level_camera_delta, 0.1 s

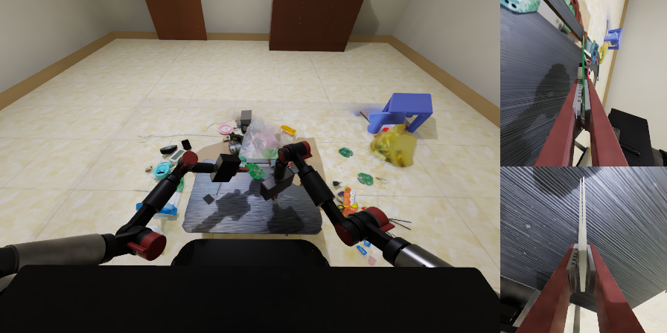R 112 716 375, 0 100 -1, 83 0 56, 8. L -20 665 495, 81 50 32, 46 -87 18, 2. Base. Camera 766, 0 79 61, 100 0 0

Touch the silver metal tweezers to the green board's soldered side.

R505490507500519500494 L504499488500500500498 B500500500
